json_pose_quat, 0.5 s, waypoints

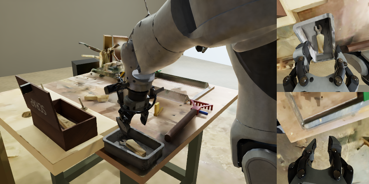R 439 -394 199, 12 40 -91, 96 -28 0, 34. L 251 382 83, 19 -4 -98, -16 -99 0, 66. Camera -155 789 427, 64 -67 -37, -73 -69 0
{"right": {"position": [0.439, -0.394, 0.199], "rotation": [0.130, -0.782, -0.584, -0.173], "gripper": 0.034}, "left": {"position": [0.251, 0.382, 0.083], "rotation": [0.010, 0.992, -0.080, 0.099], "gripper": 0.066}}

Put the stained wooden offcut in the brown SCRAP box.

{"left": {"position": [0.413, 0.318, 0.110], "rotation": [-0.003, 0.991, -0.008, 0.136], "gripper": 0.076}}
